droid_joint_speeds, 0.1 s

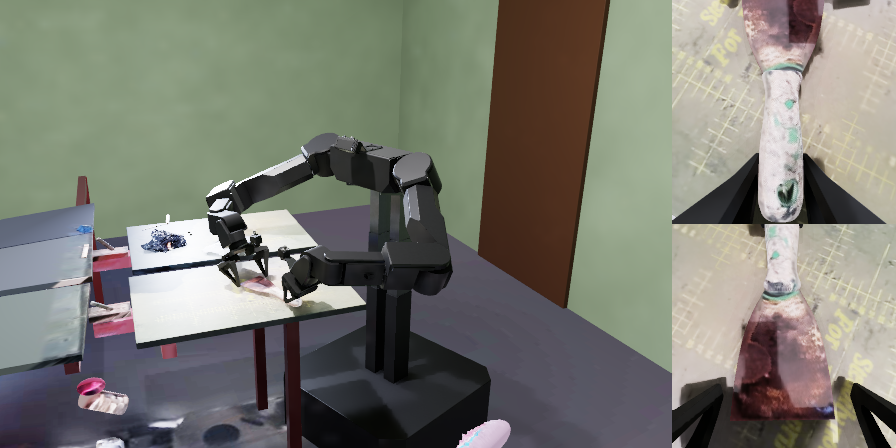R joints -66 26 69 -79 -70 45 62, 580 -19 26, -1 56 -83, 100 4 2, 99. L joints 58 -41 -57 82 73 -54 -65, 569 146 20, 3 -56 -83, -100 -5 0, 32. Torso joints 140. Base. Camera 1544 1346 794, -65 -68 -34, -72 69 0

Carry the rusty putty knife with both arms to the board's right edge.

[0.00, -0.01, 0.00, 0.01, 0.00, 0.00, 0.00, 0.01, -0.01, -0.01, 0.00, 0.00, 0.00, 0.00, 0.01, 0.74, 0.000, 0.000, 0.000, 0.00]
